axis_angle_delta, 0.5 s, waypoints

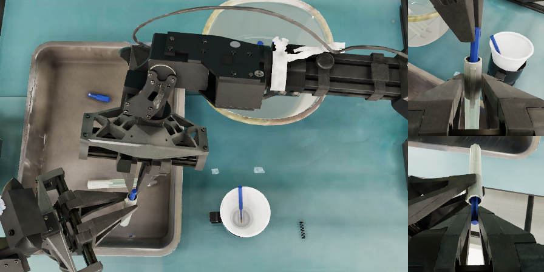R -65 89 220, -44 25 -86, -4 -97 -26, 5. L -86 105 178, 40 -85 -34, -88 -46 11, 14. Camera -157 -4 812, 26 0 -97, 1 -100 0

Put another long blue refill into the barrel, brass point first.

right position: -0.1 0.1 -0.6; rotation: -0.73 -0.07 0.68 0.4; gripper: 0.0
left rotation: 0.39 -0.67 0.63 0.1; gripper: 0.0
